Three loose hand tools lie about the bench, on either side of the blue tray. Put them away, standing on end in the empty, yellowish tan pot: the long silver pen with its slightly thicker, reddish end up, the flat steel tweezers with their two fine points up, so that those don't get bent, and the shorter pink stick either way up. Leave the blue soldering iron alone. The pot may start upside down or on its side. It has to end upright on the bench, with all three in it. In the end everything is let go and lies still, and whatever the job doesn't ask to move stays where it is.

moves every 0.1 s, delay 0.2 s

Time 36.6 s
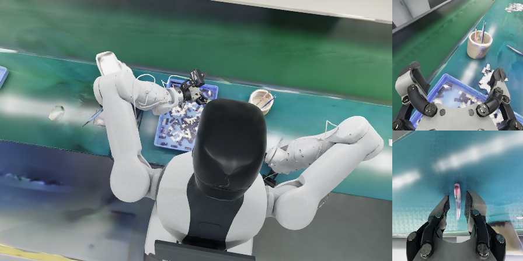C573 R588858323510598517411501546022e622729313 L521814394591523535536499407119e438725352

R500500500500500500491
R500500500500500500491
R500500500500500500491
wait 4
R499485499498502501491
R498471498496505502491
R498455507492513508491
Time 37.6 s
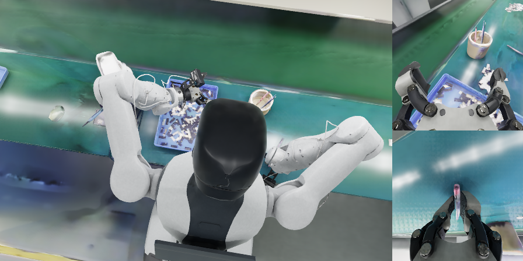C573 R588857322510598516412502547009e623727311 L521814394591523535536499407119e438725352

R498445515488520513491
R501443531489524516491
R502447537490525517491
R504453539491525518491
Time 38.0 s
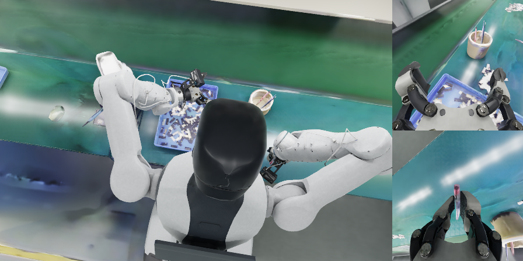C573 R586840322497600496423500564009e626713298 L521814394591523535536499407119e438725352

R503457538492524520491
R503462538493525521491e498494494
R503464538494525522491e496494500
R507468536496524521491
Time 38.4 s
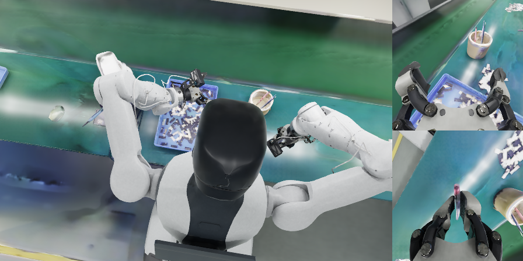C573 R585823333470594487448495585009e629709287 L521814394591523535536499407119e438725352

R505470536498524522491
R504473535500524523491e507508496
R504476534502523523491e506508496
R505483527503521520491
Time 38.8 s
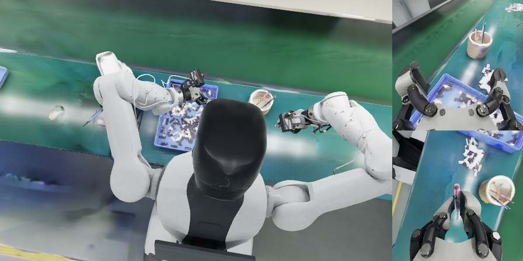C573 R585807350433574501488489599009e631711285 L521814394591523535536499407119e438725352

R503486524505519519491
R503491519505516517491
R503495515506514514491e509515491
R502501509505512511491e508513492
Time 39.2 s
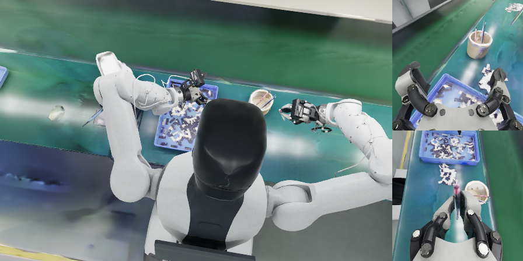C573 R585799361418550526521484596009e635716282 L521814394591523535536499407119e438725352

R499504503503509509491
R499503501501505505491
R500502499
hold
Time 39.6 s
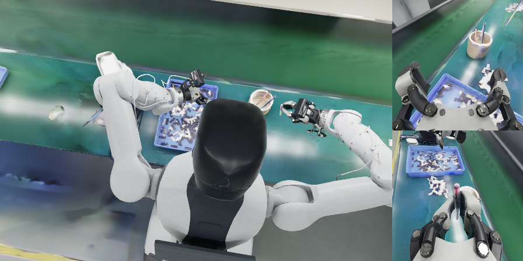C573 R586799365417536542538482591009e638721279 L521814394591523535536499407119e438725352

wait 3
R487500514
R475499527
R465502535
R463506538
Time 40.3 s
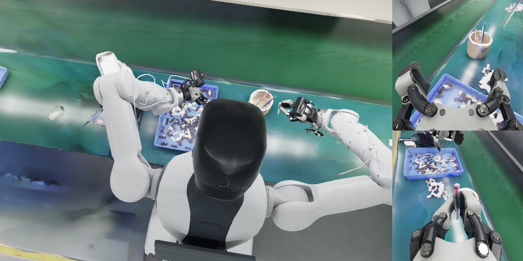C573 R584799367417535544540483590009e638722280 L521814394591523535536499407119e438725352

R466522533500498500491e485515544
R472536527e486525542
R484547514
R491548505
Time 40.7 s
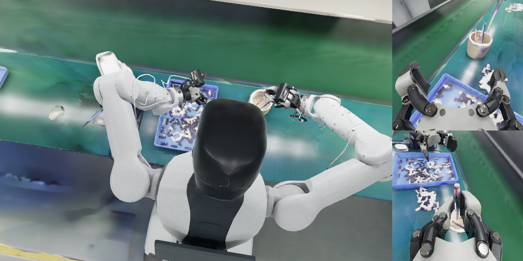C573 R569803383417534543539482590009e631725298 L521814394591523535536499407119e438725352

R497544501
R498537500
R499527500
R499522500
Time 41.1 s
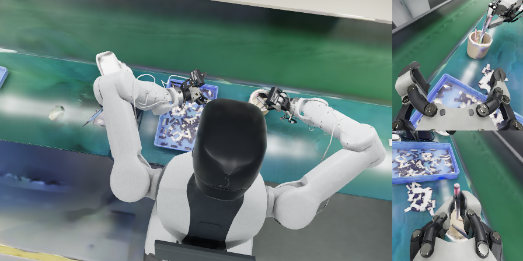C573 R566819386416534543539482590009e628734308 L521814394591523535536499407119e438725352

R498511500
R498504500
R499500501500500500517
R499500501500500500517
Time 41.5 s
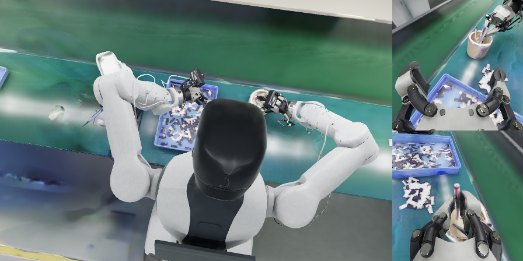C573 R566827386416534543539483590009e626740311 L521814394591523535536499407119e438725352

R499500500500500500513
hold
hold
hold
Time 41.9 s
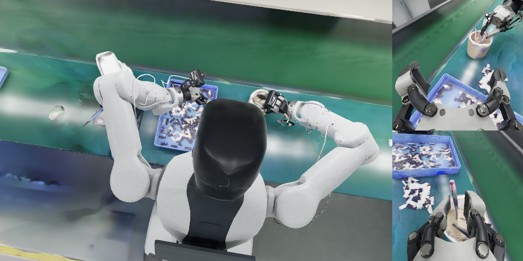C573 R566827386416534543539483590025e626739311 L521814394591523535536499407119e438725352

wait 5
R509488496
R518476491
R531468487
R536466484
R537470485501501500540
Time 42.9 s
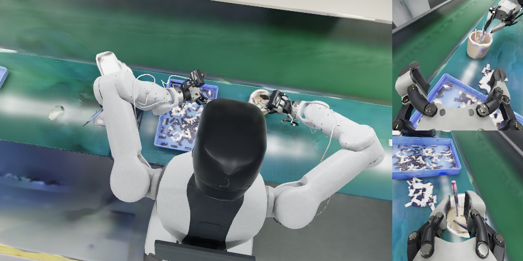C573 R570821383416535542538483591025e629736306 L521814394591523535536499407119e438725352

R534474486501501500540
R530481487501501500540
R526484489501501500540e512500473
R515491494501501500540e508503482
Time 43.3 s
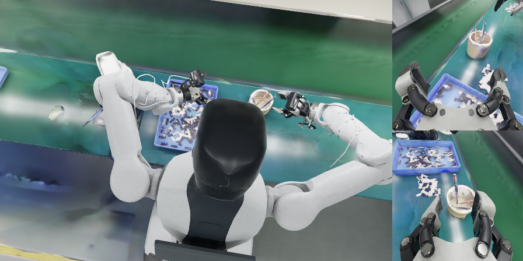C573 R584811376416535542538483591063e635730294 L521814394591523535536499407119e438725352

R506495500501501501536
R500498500500500501520
R501500500500500500508
hold
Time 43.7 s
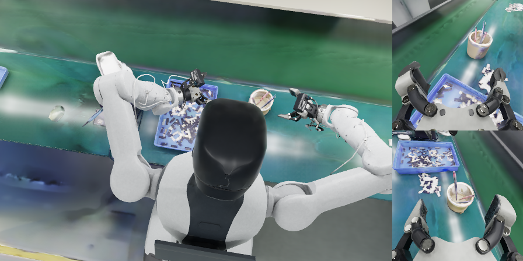C573 R589807374416534543539482590115e638730288 L521814394591523535536499407119e438725352

hold
hold
hold
hold
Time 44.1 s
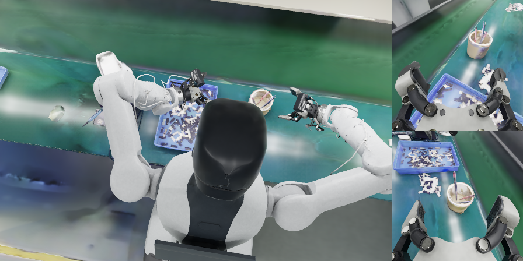C573 R589807374416534543539482590119e638730288 L521814394591523535536499407119e438725352

hold
hold
hold
hold
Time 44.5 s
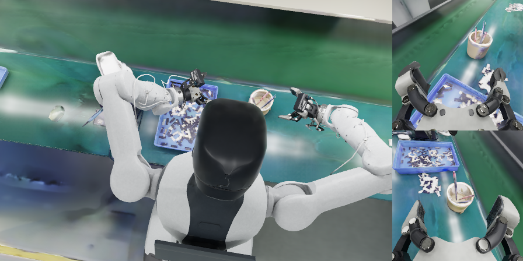C573 R589807374416535543539482590119e638730288 L521814394591523535536499407119e438725352

hold
hold
hold
hold
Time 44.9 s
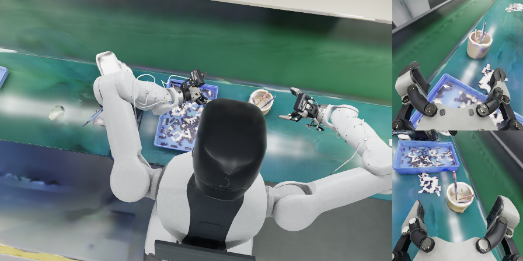C573 R589808374416535543539482590119e638730288 L521814394591523535536499407119e438725352

done
